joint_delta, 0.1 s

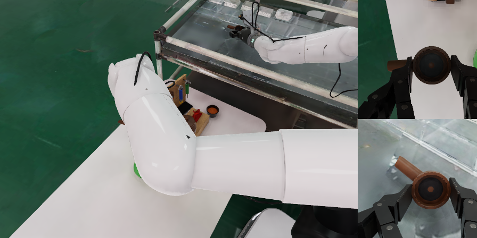R joints 64 -63 -57 51 -28 56 7, 638 -557 233, 70 -62 -36, -63 -77 12, 40. L joints -99 59 67 -58 108 69 -21, 597 204 228, 38 -19 -91, -92 1 -39, 40. Camera 135 486 928, 40 -46 -79, -75 -66 0

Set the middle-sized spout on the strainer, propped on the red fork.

R500500500500500500500496 L496500493499488508487496
